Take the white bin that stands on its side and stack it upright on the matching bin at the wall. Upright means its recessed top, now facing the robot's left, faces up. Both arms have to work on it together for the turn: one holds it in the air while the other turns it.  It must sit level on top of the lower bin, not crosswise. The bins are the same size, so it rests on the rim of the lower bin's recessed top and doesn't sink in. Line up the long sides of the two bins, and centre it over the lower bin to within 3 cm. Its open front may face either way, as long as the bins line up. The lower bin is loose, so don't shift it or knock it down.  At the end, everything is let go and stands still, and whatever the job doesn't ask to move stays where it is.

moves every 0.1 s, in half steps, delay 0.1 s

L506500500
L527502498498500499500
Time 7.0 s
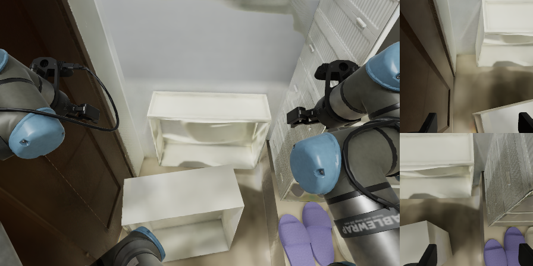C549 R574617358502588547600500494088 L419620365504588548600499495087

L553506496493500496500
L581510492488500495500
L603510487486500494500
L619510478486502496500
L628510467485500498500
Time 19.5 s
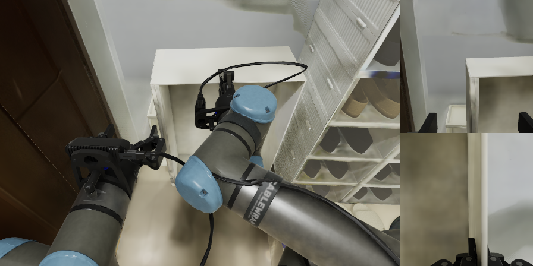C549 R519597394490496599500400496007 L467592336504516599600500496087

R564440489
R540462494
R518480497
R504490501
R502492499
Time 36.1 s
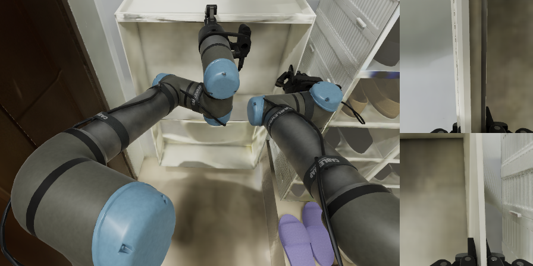C549 R584621433510489599599502490008 L508575432494498600499600502013

R500520527 L503514524
R498520528 L503514524
R500520527 L503514524
R500522527 L503514524
R500520527 L505512524
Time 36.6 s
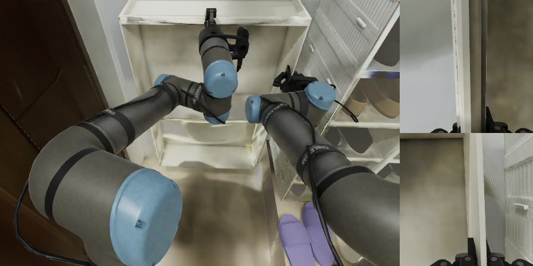C549 R584625439510489599599502490008 L508580438494498600499600502013

R499520525 L503512522
R499518523 L504510520
R498518521 L503510518
R500516519 L503508518
R499514517 L503506516
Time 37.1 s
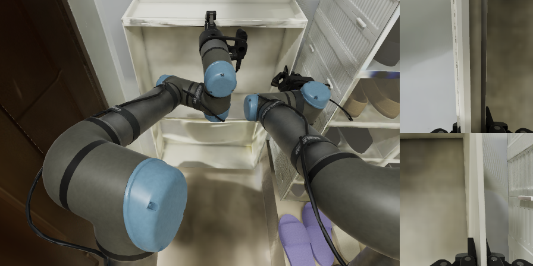C549 R584629444510489599599502490008 L508584444494498600499600502013

R498512515 L504504513
R498512515 L503504510
R498512513 L503504510
R499512511 L502504508
R499510511 L504502507
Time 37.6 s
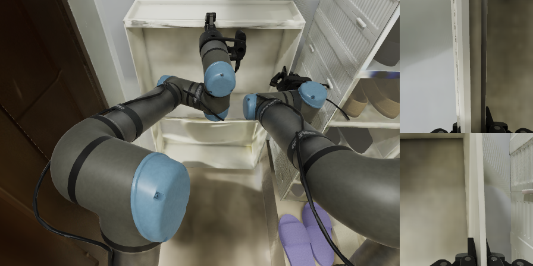C549 R584631447510489599599502490008 L508586447494498600499600502013

R499510511 L504502505
R499508509 L504502505
R500506506 L503500503
R499506504 L503500503
R499508504 L502500501
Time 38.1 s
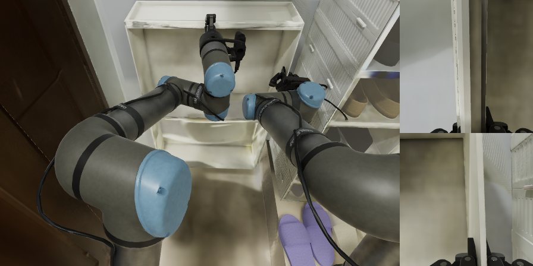C549 R584633449510489599599502490008 L509587448494498600499600502013

R497508505 L502500501
R499508504 L502500501
R499510504 L502502501
R499508504 L502500501
R499508504 L502500501
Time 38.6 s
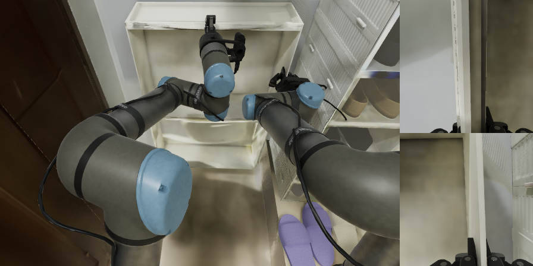C549 R584634450510489599599502490008 L509589449494498600499600502013

R499506502
R499506502 L504498499
R498506501 L504500499
R498508501 L504500499
R498510501 L503502497
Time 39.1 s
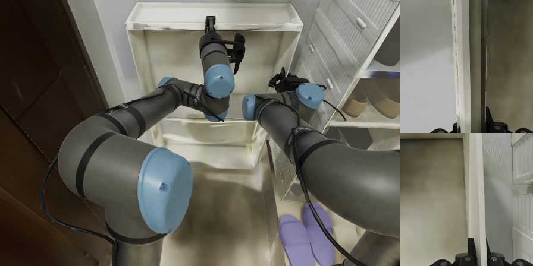C549 R584635450510489599599502490008 L509589449494498600499600502013

R498510501 L503502497
R498512501 L503504497
R498510501
R498508501
R498506501 L504496499
